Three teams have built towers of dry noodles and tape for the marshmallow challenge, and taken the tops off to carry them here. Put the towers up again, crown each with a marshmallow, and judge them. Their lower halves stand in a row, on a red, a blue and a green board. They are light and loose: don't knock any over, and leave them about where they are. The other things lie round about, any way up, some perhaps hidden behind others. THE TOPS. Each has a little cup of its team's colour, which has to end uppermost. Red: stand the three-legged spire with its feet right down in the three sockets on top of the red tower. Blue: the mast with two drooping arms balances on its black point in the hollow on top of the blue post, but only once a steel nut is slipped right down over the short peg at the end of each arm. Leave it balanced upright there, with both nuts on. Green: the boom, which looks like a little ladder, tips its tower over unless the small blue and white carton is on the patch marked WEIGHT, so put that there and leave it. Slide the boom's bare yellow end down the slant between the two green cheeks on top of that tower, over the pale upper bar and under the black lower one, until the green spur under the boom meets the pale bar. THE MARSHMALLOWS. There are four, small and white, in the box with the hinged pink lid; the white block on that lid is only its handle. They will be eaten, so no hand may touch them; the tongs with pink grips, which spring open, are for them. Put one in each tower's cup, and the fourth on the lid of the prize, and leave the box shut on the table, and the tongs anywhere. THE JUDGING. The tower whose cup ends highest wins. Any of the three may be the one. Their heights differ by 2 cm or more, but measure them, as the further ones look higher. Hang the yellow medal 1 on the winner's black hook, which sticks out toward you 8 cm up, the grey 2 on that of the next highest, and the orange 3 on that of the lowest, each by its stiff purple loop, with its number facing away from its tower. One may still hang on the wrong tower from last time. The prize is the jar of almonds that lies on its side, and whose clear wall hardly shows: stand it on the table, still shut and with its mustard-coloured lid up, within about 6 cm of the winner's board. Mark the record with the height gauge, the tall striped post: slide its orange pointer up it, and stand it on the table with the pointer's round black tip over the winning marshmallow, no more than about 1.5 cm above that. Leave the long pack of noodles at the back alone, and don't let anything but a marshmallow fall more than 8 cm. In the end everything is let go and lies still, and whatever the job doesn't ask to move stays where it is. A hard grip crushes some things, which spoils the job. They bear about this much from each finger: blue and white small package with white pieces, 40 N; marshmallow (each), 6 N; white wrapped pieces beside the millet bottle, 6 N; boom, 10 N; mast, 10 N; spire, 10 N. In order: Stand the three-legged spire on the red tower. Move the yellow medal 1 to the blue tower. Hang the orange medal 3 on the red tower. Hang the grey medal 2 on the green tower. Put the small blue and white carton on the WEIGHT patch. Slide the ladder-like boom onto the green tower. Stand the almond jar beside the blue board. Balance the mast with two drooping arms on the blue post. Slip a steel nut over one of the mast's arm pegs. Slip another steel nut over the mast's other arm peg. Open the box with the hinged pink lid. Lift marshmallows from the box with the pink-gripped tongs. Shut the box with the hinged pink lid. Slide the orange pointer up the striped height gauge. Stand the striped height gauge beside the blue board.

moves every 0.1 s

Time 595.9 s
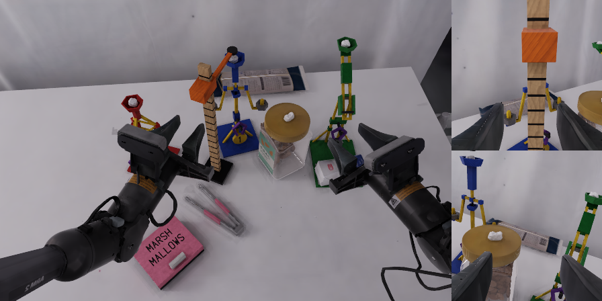C555 R549627343464514592592488537054 L477621346540503591591501459038

R558509491485526487500 L436512488482483508500
R557509487483525489500 L432516487479483508500
R554507481481523492500 L434517480478485507500
R550505477480520494500 L436518475477486506500
